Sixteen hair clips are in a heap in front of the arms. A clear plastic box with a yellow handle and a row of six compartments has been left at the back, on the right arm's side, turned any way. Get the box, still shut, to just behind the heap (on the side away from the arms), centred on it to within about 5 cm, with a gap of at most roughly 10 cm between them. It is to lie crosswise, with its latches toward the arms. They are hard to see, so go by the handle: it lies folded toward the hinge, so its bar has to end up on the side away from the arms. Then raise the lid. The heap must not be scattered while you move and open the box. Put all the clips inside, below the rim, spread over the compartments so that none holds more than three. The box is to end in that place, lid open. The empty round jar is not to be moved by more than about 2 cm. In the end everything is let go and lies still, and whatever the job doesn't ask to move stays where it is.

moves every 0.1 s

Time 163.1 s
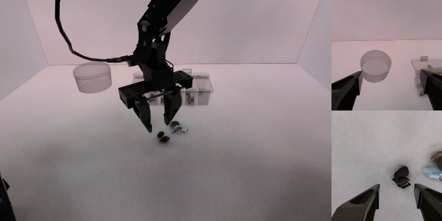C536 R494576339501600500584499554039 L436503351514540591599488490069

R500531507
R500527506
R501523505
R502520504
R502514504
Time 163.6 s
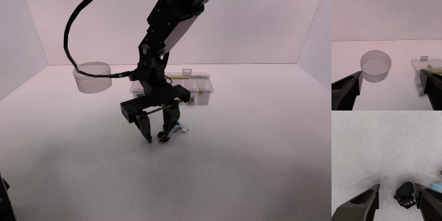C536 R493584340501600500584499554039 L436503351514540591599488490069

R502510504
R502507504500500500494
R501506505500500500494
R503506504500500499488
R503506503500500499488
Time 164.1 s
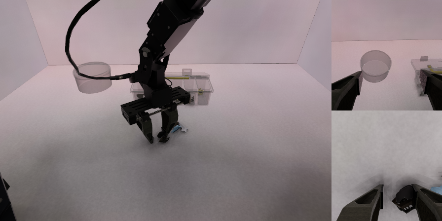C536 R493586340501600500584499554028 L436503351514540591599488490069

R502504503500500500488
R501502502500500500488
R500502501500500500489
R499500501500500500490
R500501500500500500494
